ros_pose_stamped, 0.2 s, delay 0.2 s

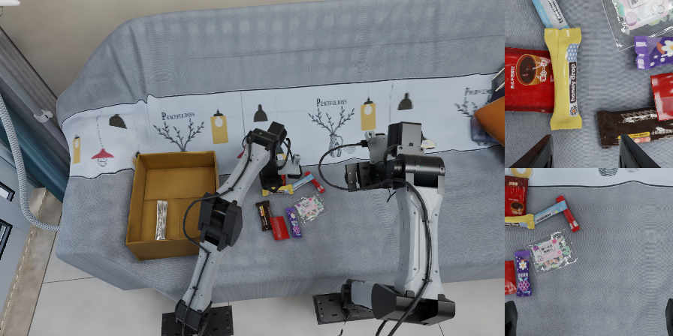R 273 -271 303, 48 1 -88, 2 -100 -1, 98. L 387 -49 102, -3 -17 -98, -100 0 3, 44. Camera -89 48 985, 53 -3 -85, -10 -99 -3
right_pose: {position: {x: 0.2731, y: -0.2711, z: 0.3033}, orientation: {x: -0.969, y: -0.007, z: -0.245, w: 0.006}}
right_gripper: {position: 0.0982}
left_pose: {position: {x: 0.3870, y: -0.0486, z: 0.1024}, orientation: {x: 0.707, y: -0.702, z: 0.051, w: 0.073}}
left_gripper: {position: 0.0441}

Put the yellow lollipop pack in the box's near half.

right_pose: {position: {x: 0.2730, y: -0.2711, z: 0.3034}, orientation: {x: -0.969, y: -0.007, z: -0.246, w: 0.006}}
left_pose: {position: {x: 0.4013, y: -0.0628, z: 0.0778}, orientation: {x: 0.696, y: -0.715, z: 0.046, w: 0.050}}
left_gripper: {position: 0.0436}
